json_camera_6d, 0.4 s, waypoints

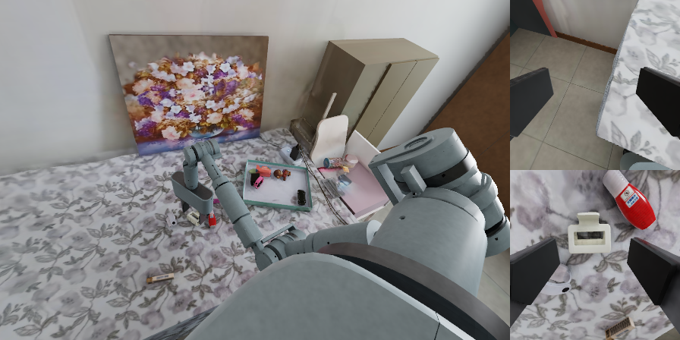R -225 163 898, -14 67 73, 83 49 -28, 73. L -715 464 462, -61 8 79, 68 -47 57, 88. Base. Head -48 52. Camera 862, 15 -66 -74
{"right": {"position": [-0.225, 0.163, 0.898], "rotation": [0.547, -0.564, 0.619, 0.825, 0.488, -0.284], "gripper": 0.073}, "left": {"position": [-0.715, 0.464, 0.462], "rotation": [-0.420, -0.878, -0.231, 0.675, -0.472, 0.567], "gripper": 0.088}, "base": [0.000, 0.000, 0.000], "head": [-0.837, 0.906]}

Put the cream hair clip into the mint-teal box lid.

{"right": {"position": [-0.233, 0.178, 0.920], "rotation": [0.517, -0.581, 0.629, 0.843, 0.471, -0.258], "gripper": 0.073}, "left": {"position": [-0.715, 0.464, 0.462], "rotation": [-0.420, -0.877, -0.232, 0.675, -0.473, 0.566], "gripper": 0.088}, "base": [0.000, 0.000, 0.000], "head": [-0.836, 0.906]}
